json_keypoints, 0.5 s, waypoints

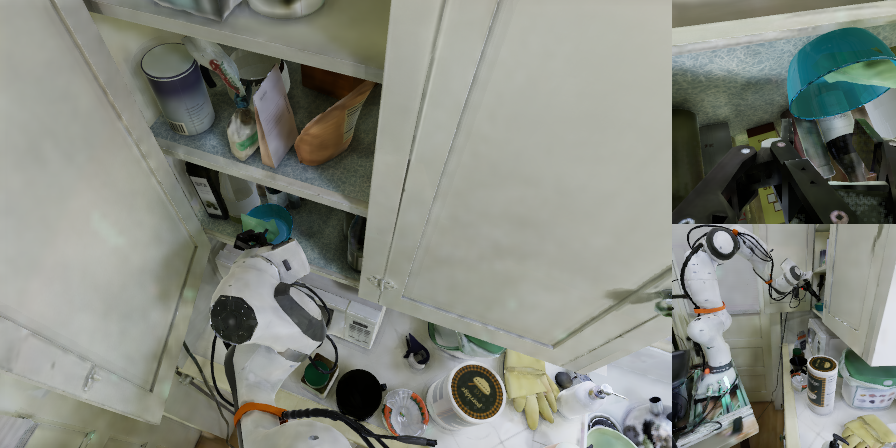R 702 80 456, 74 -14 -66, 37 90 23, 45. Camera 245 9 1252, 51 -6 -85, -11 -99 1
{"arm": {"points": [613.2, 96.6, 534.5, 690.1, 51.2, 448.1, 714.1, 109.4, 463.1]}}

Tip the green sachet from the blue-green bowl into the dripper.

{"arm": {"points": [612.0, 91.2, 534.3, 689.8, 46.0, 448.6, 713.9, 103.4, 464.2]}}
